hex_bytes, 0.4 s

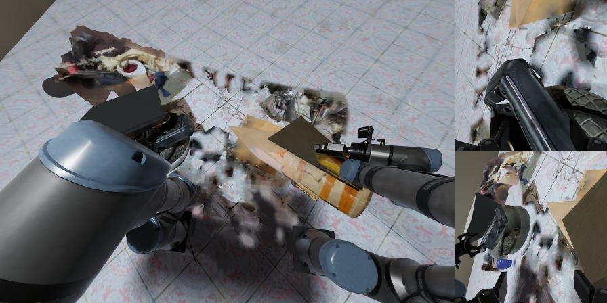R 324 641 267, -83 44 34, 51 85 14, 75. L -364 688 351, 32 73 60, -19 67 -72, 70. Camera 1017, -7 92 38, 100 7 0

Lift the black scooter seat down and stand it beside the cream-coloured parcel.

82D7A18E28107CE7E026077886178481B7EC7F232D
